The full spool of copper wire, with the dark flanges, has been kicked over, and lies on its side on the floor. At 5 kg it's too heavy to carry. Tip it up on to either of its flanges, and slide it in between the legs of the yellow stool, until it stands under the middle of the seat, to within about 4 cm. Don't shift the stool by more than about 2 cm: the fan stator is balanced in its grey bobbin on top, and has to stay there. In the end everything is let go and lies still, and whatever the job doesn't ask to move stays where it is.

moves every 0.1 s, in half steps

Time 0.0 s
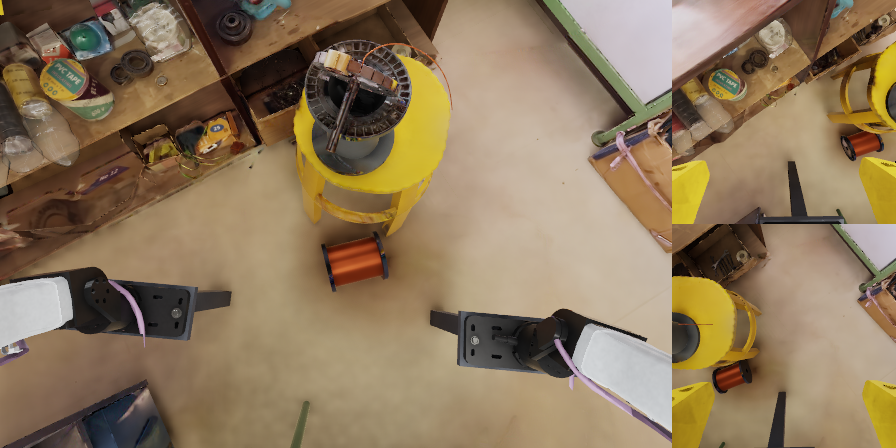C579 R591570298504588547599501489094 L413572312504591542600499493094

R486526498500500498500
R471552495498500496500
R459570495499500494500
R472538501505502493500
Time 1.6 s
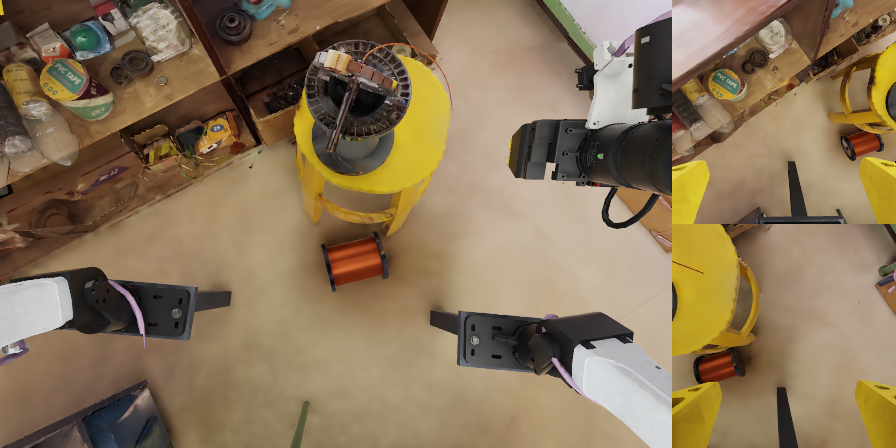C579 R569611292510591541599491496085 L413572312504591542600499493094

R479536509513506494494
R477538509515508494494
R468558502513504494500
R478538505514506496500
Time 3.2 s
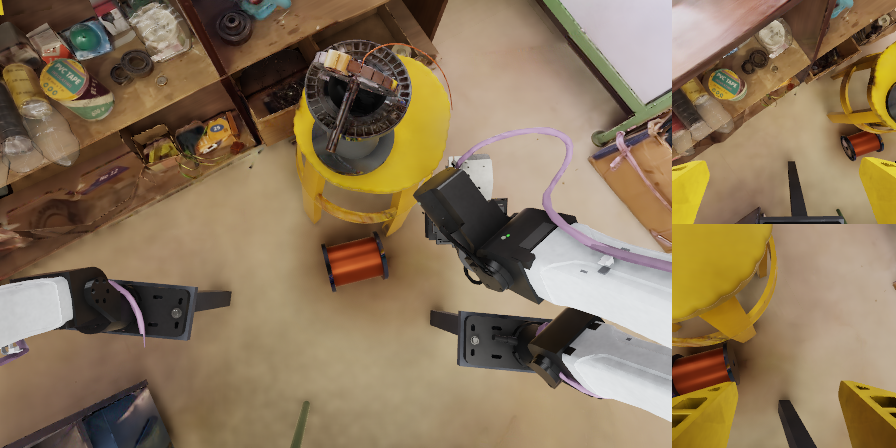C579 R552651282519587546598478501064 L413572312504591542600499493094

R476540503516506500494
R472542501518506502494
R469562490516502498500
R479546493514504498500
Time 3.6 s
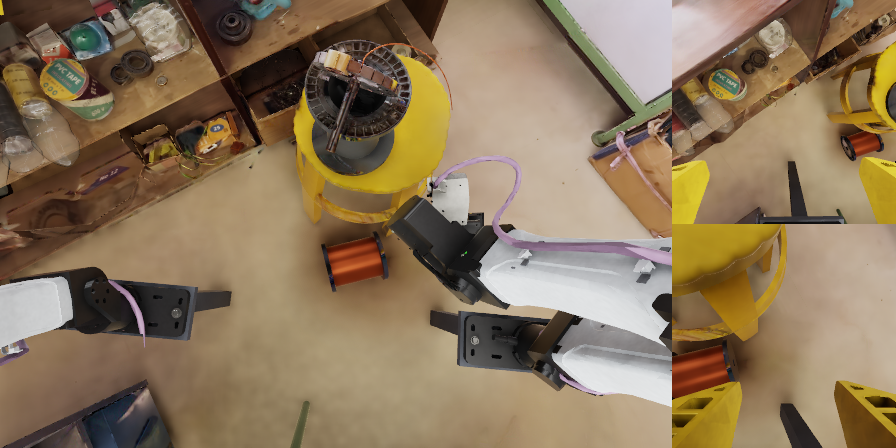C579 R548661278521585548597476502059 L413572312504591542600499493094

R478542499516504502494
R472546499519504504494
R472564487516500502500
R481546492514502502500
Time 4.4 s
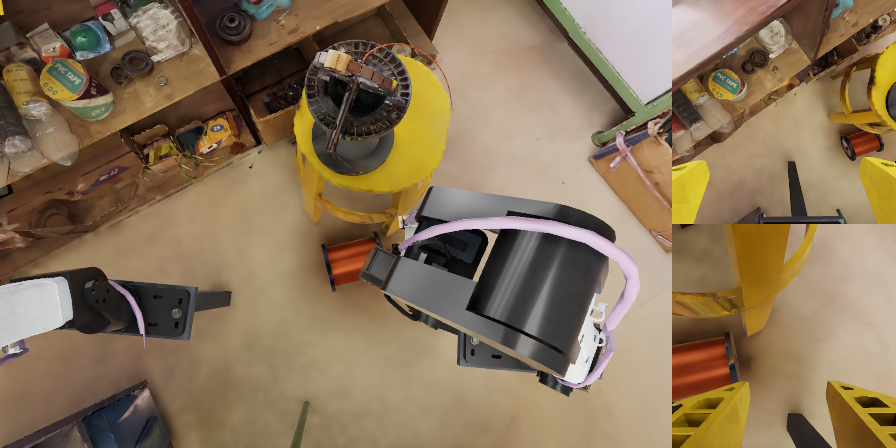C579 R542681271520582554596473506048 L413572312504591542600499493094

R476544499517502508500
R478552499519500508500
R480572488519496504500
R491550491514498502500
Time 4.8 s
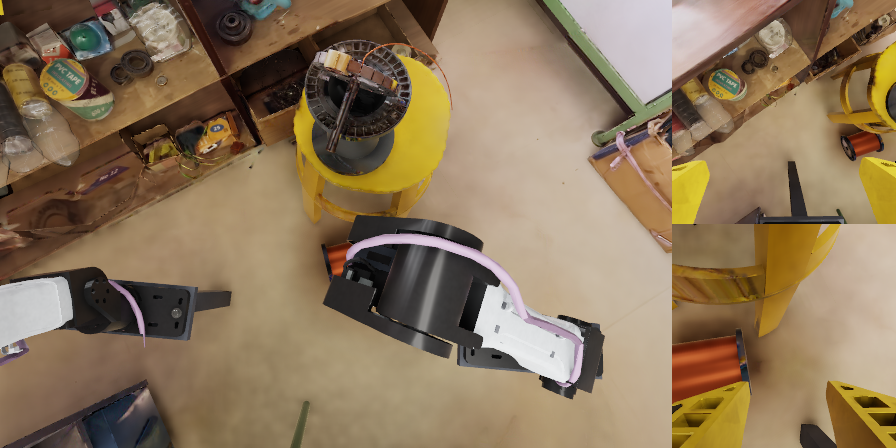C579 R538692269516580558597476507048 L413572312504591542600499493094

R487546494517498506500
R485552496519498506500
R488572487519494504500
R497550490516496500500
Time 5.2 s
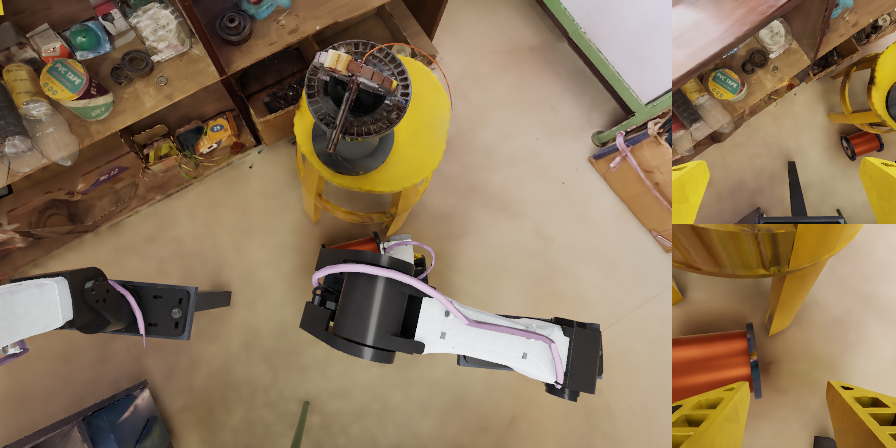C579 R536703266511578562597478510048 L413572312504591542600499493094

R499548494516496502500
R496554497519496506500
R497568492519492504500
R505552493516494500500
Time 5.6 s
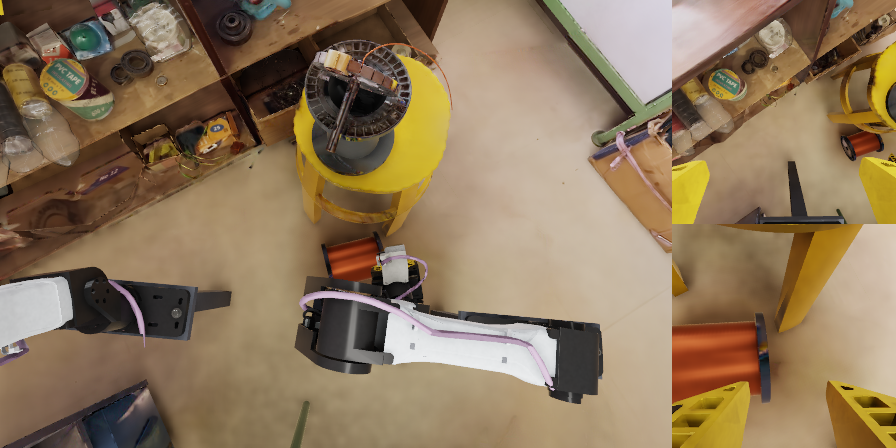C579 R534714263506575566597480514048 L413572312504591542600499493094

R504540500514498500500
R504532503514500502500
R508534503514500500500
R516528502512498497500
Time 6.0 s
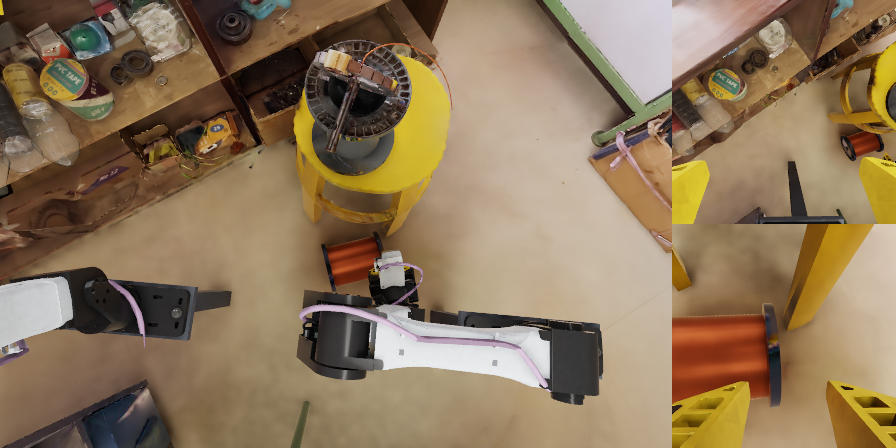C579 R533720263503574568597483515048 L413572312504591542600499493094

R517522504512498497500
R515516506512500497500
R513514504512500497500
R513512504509500495500
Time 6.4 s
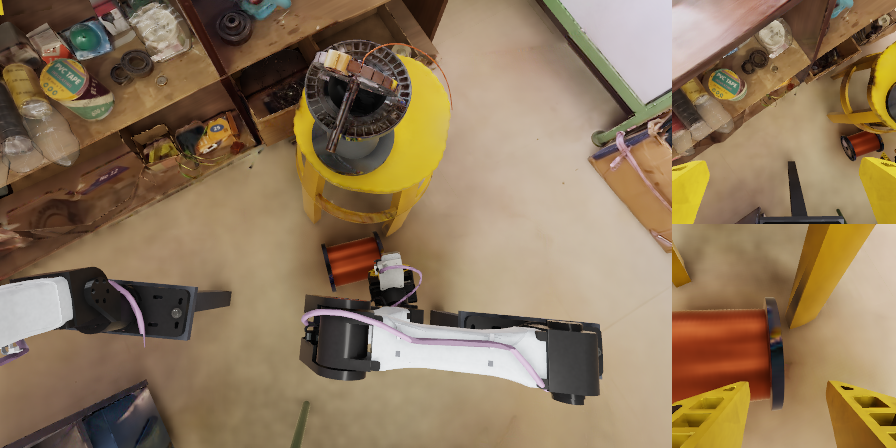C579 R532724262501572569597484516048 L413572312504591542600499493094

R515512504509498495500
R521512504509498493500
R523508505509500493500
R519502506509500493500
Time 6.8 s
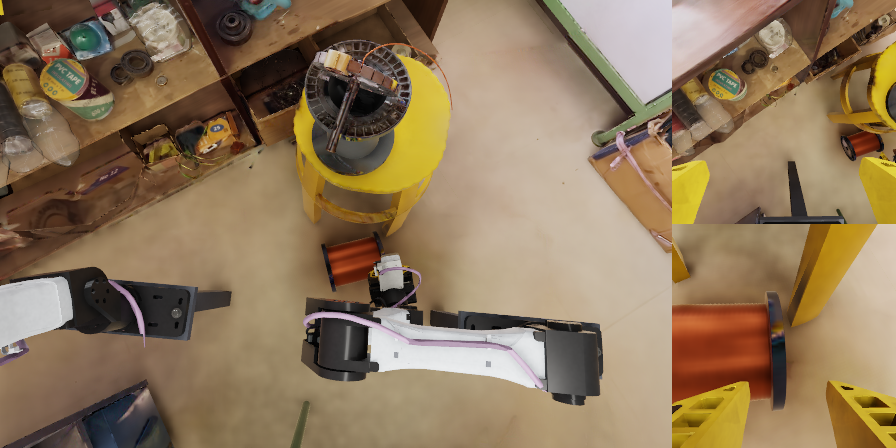C579 R533727262501572569597484516048 L413572312504591542600499493094

R515496506509500493500
R517496506509500493500
R519496506509500493500
R519496506509500493500
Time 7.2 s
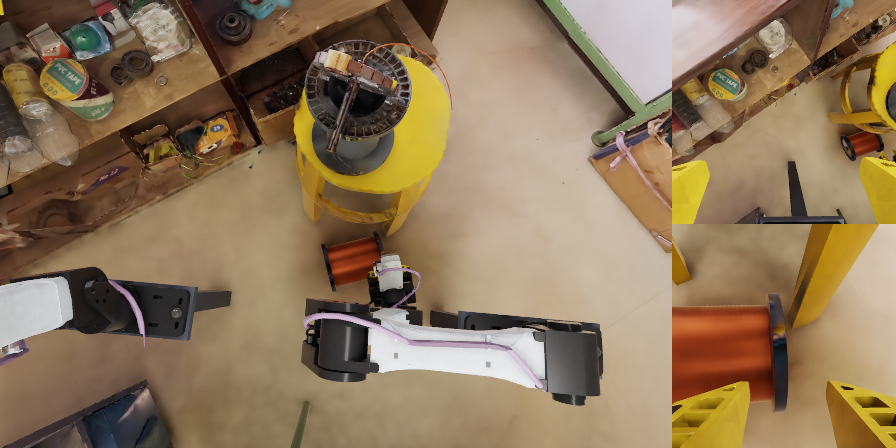C579 R532727262500572570597484516048 L413572312504591542600499493094

R517496506507500493500
R515498504505500493500
R508498503
R504500501
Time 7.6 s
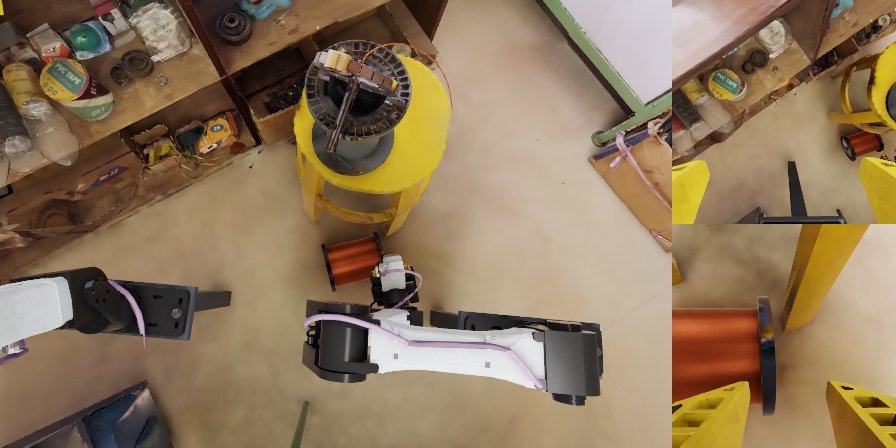C579 R535726263502569572597480515048 L413572312504591542600499493094

hold
hold
hold
R491514505
R485524512
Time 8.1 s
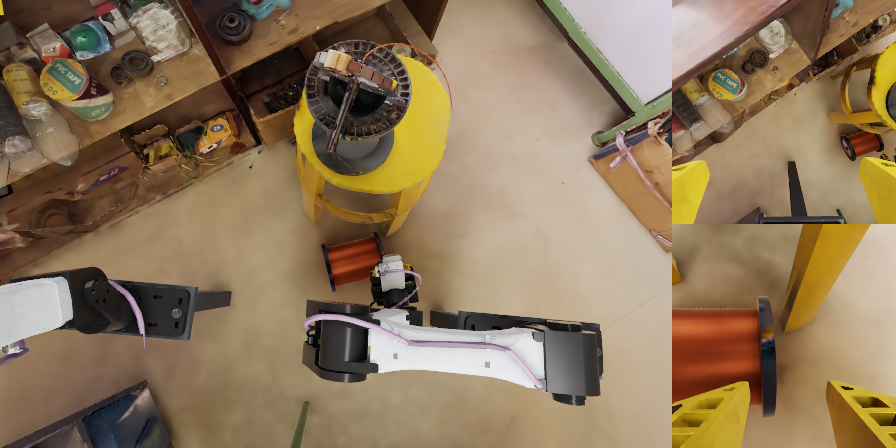C579 R534727263502569572597481515048 L413572312504591542600499493094

R484524514498502500500
R492522515498502498489
R494520513498500498489
R497520510498498496494
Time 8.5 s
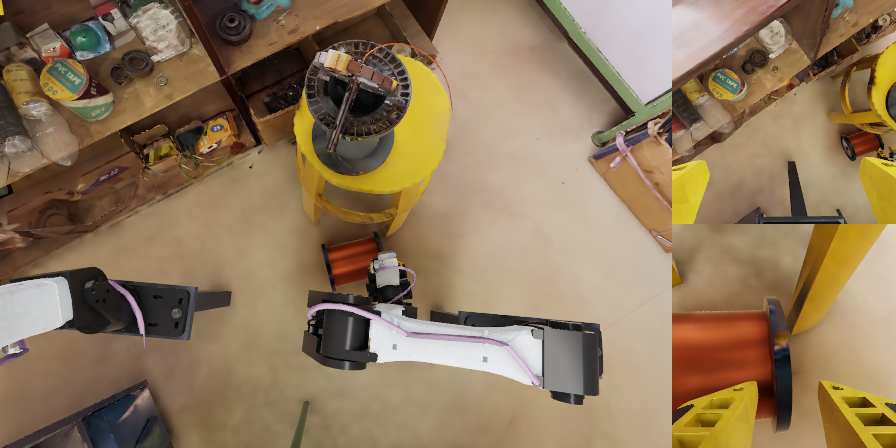C579 R532731265503569573597481514038 L413572312504591542600499493094

R497518508
R495514507
R493514507498498500490
R493514507498498500490
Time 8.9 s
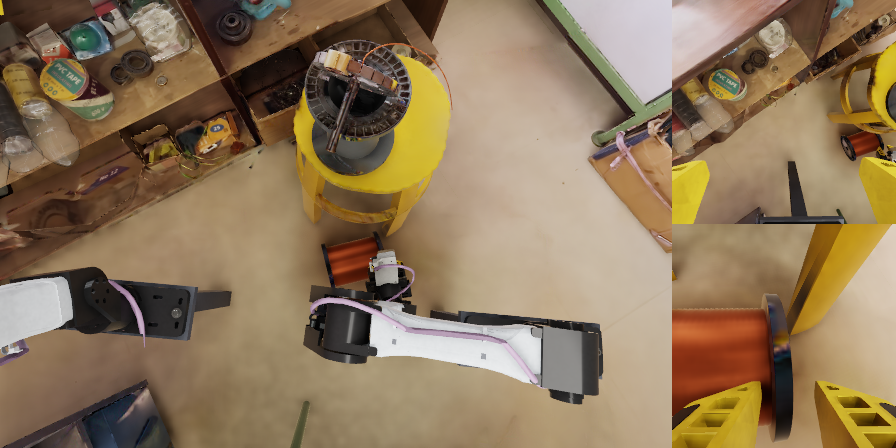C579 R532733266504569573597480514031 L413572312504591542600499493094

R495516507498498500495
R495510505498498502471
R494506503498498502471
R500504504498500500488
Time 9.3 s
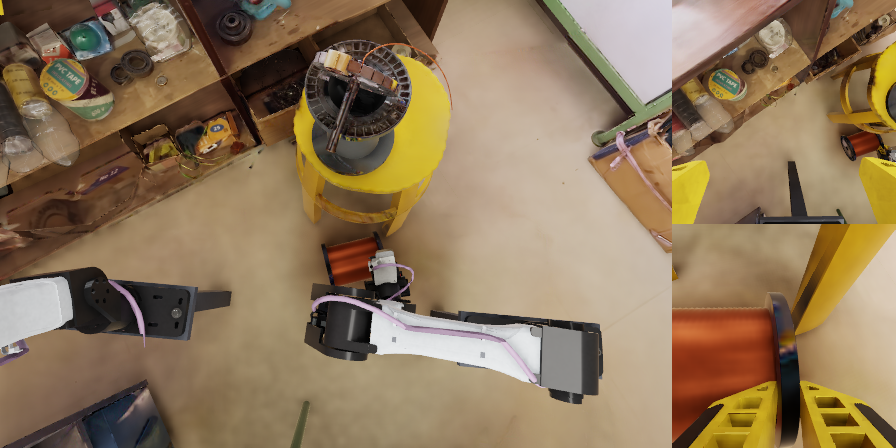C579 R531735266503569573597481515013 L413572312504591542600499493094

R500504504498500498488
R500504502498500500487
R500504502
R500504504
R500504504
R500504504
R500504502
R500504502
R500504504
R500504504
R500504502
R500504502
R500504504
R500504504
R500504502
R495498505496498497490
R489492507493498493490
R481484510491496489490
R471474512486496484490
R457462513485494478490
R445450515484490472490
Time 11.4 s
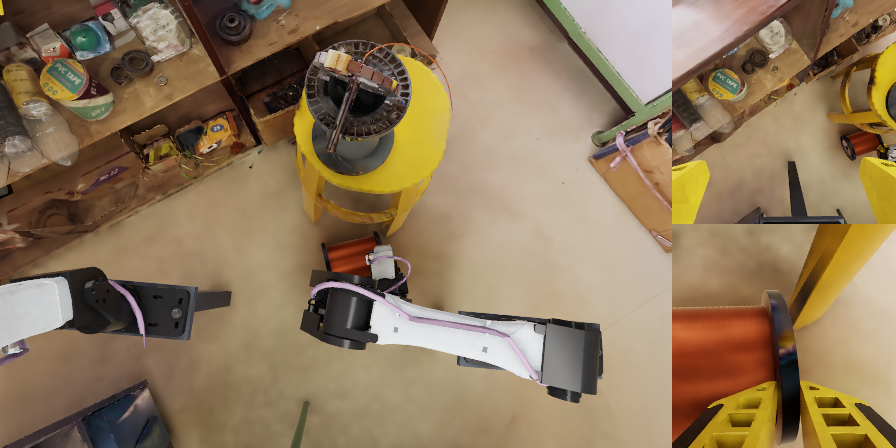C579 R531734267509574566597478512014 L413572312504591542600499493094

R430438517486488467490
R412428519489484461490
R393420527493476457490
R379414533492468455490
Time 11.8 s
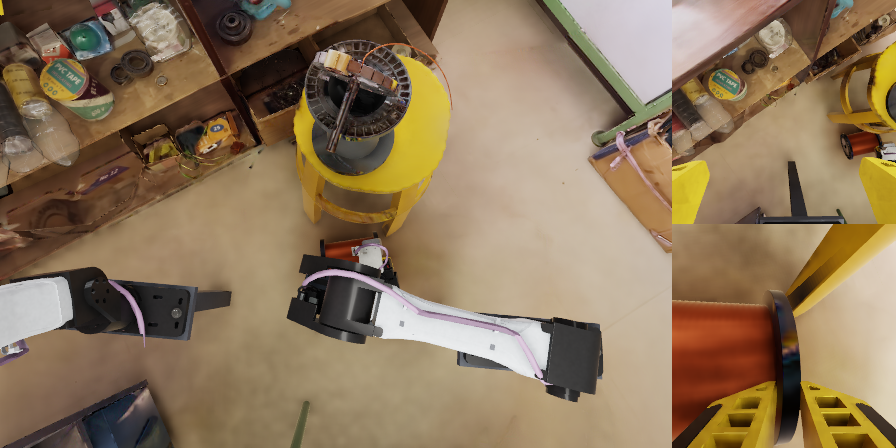C579 R528730268524578558592462512014 L413572312504591542600499493094

R367416536495456456490
R379428531498456470490
R369430530499446474490
R362434527501440476490
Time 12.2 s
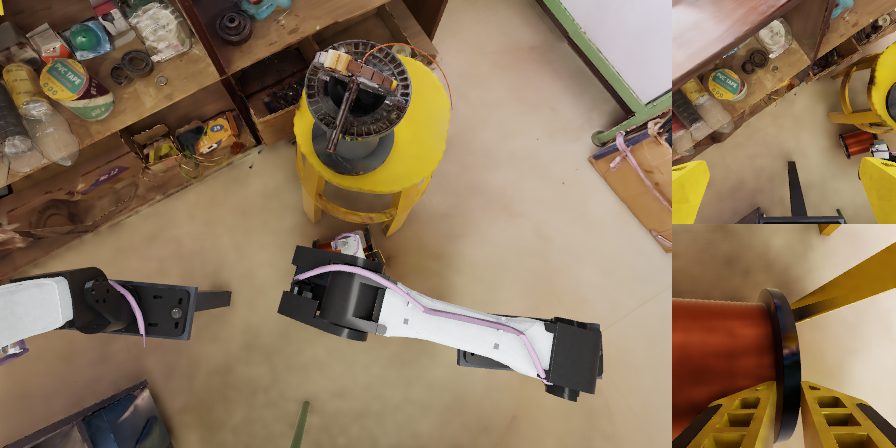C579 R522726271533574558582447521015 L413572312504591542600499493094

R369440520500446482490
R361442515500440482490
R358446505500436482490
R351448498502428480490
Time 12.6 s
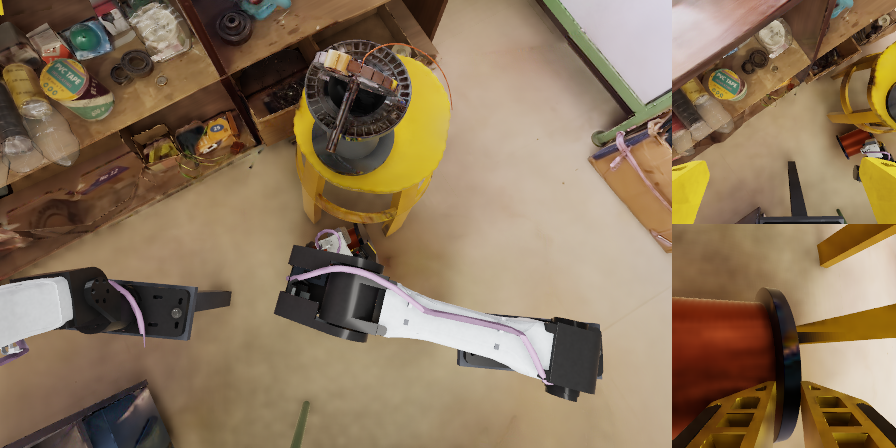C579 R516723275533569565570436532015 L413572312504591542600499493094

R362452493498438486490
R365460482499438488490
R370466472499438488490
R370468462500432486490
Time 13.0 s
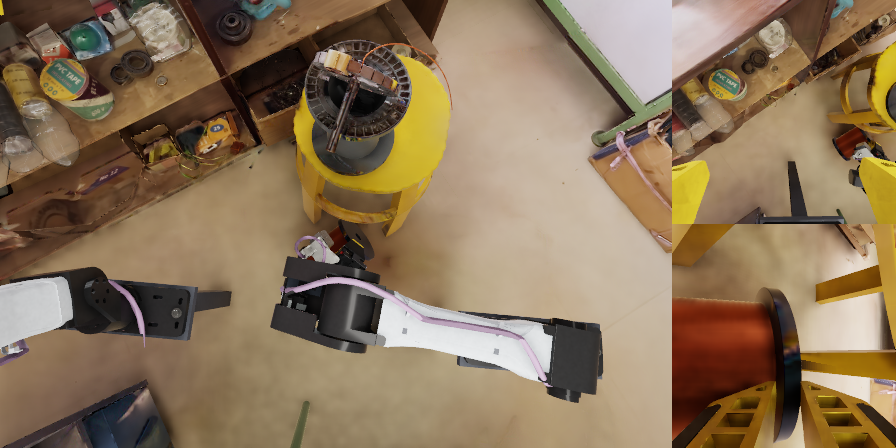C579 R509720277526562574555428542015 L413572312504591542600499493094

R371472453502428484490
R381480446502428484490
R392488441500428486490
R408496437501430488490
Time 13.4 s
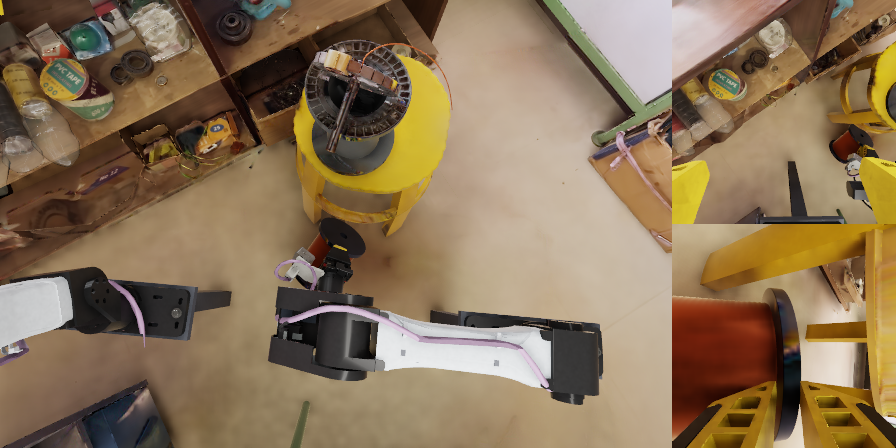C579 R499716273509553584534419548014 L413572312504591542600499493094

R421502435499432488490
R433508432499432490490
R447514432501432488490
R463520432501434490490
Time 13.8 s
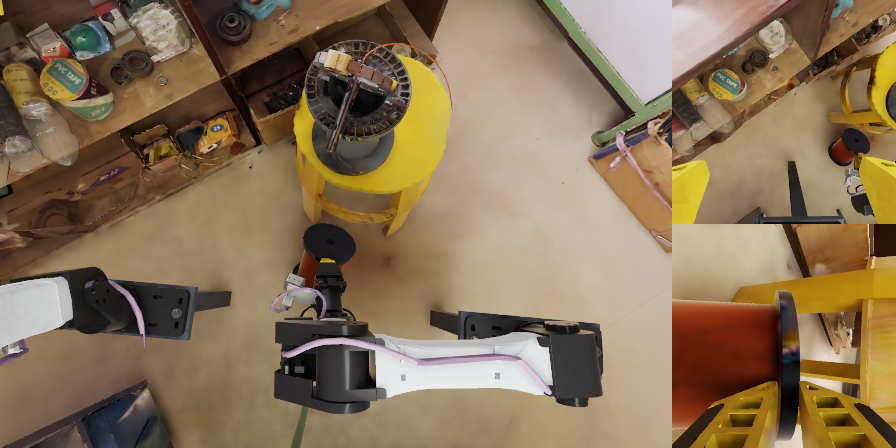C579 R492715265486548586516415550013 L413572312504591542600499493094

R478524436503436490490
R497528440503436490490
R509532444503438490490
R524532451503444490490
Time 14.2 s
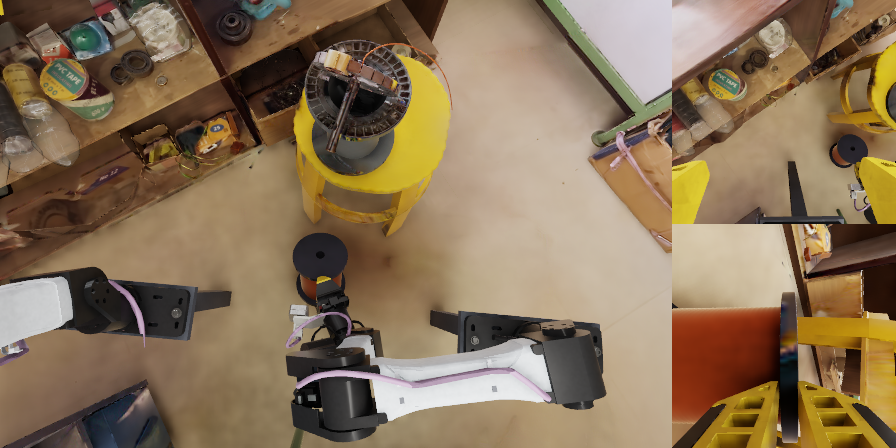C579 R491717255461542582500411546011 L413572312504591542600499493094

R531534454499450490490
R531536456497456490490
R529536458493460489490
R524536465491470489490
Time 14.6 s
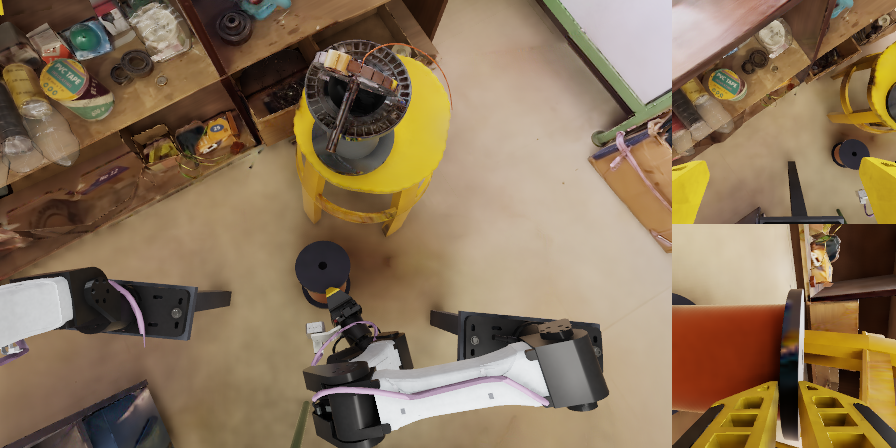C579 R496720248447540574490410541012 L413572312504591542600499493094

R519534472489478491490
R513532478487486494490
R510530481485490496490
R506528483484496498490
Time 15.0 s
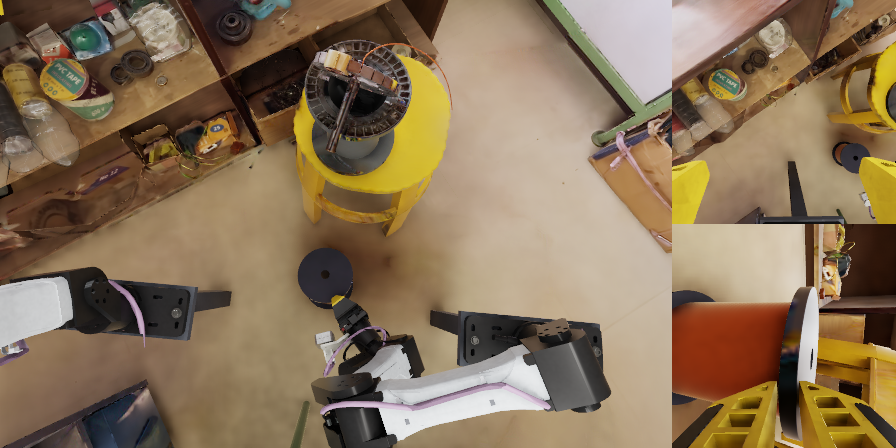C579 R499723243442543569481410540014 L413572312504591542600499493094

R502528486484500500490
R501526488482502504490
R499524492481506506490
R498518500481508508490
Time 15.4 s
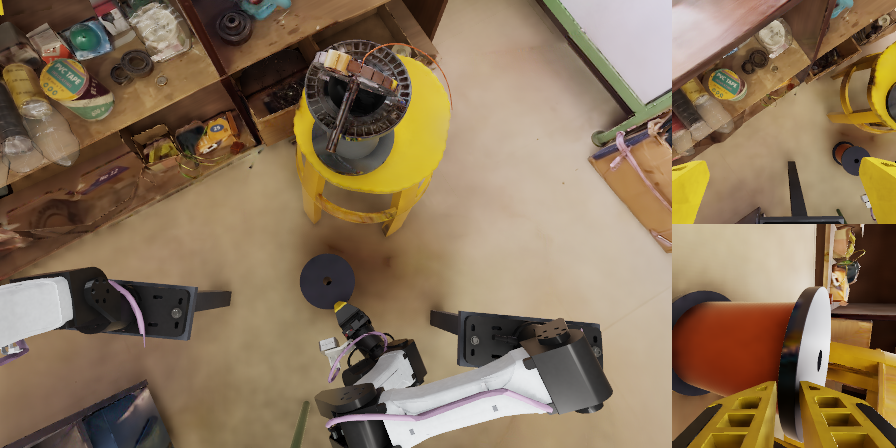C579 R501726240441545567477411540014 L413572312504591542600499493094

R496516500481510508490
R494516501483510508490
R492514503483510508490
R495510505483510508490
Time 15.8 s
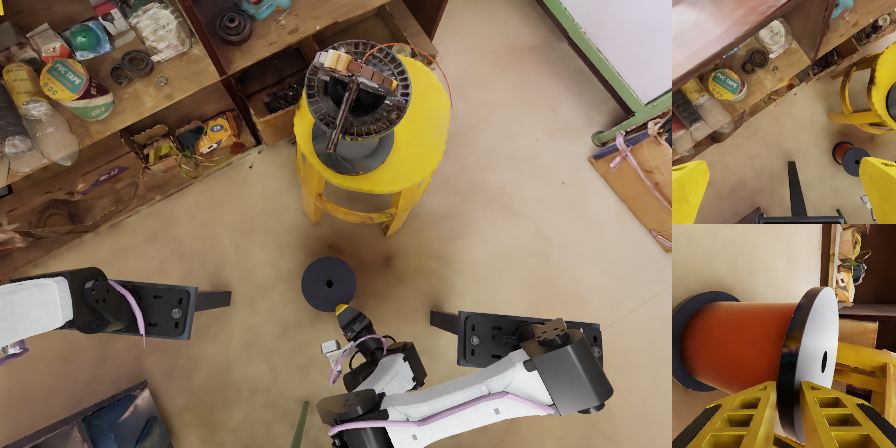C579 R502728238441547566476412541015 L413572312504591542600499493094

R495508507485510508490
R497506504485510510490
R496506502485510510490
R497506504483510510490
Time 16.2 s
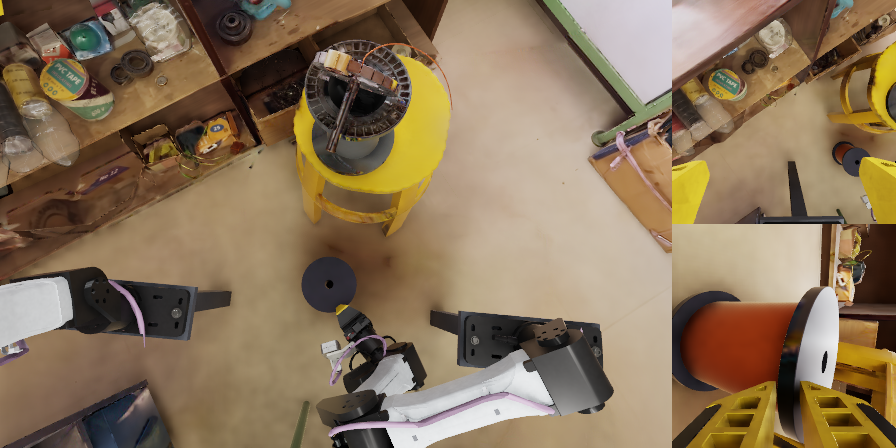C579 R502728238441547566476412541015 L413572312504591542600499493094

R497506504483510510490
R497506504485510510490
R497506504485510510490
R497506504483510510490
R497506504483510510490
R497506504483510510490
R497506504483510510490
R497506504485510510490
R497506504485510510490
R497506504485510510490
R497506504485510508490
R497506504485510508490
R500504500493504505514
R503500496500500500514
